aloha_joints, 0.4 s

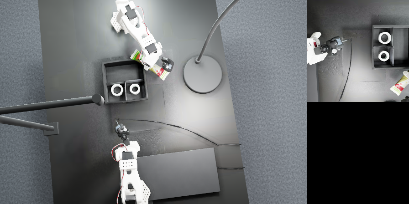R joints -27 17 -4 82 -63, -88 -135 79, 4 3 -100, -64 -77 -5, 24. L joints 1 -28 42 64 112, 15 169 81, 1 -22 -97, -93 -35 7, 50. Camera -82 179 1241, -1 -14 -99, -100 8 0
[0.021, -0.488, 0.736, 1.125, 1.960, 0.45, -0.471, 0.288, -0.069, 1.429, -1.108, 0.22]

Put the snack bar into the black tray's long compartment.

[0.021, -0.488, 0.736, 1.125, 1.960, 0.45, -0.248, 0.176, 0.092, 1.391, -0.601, 0.18]
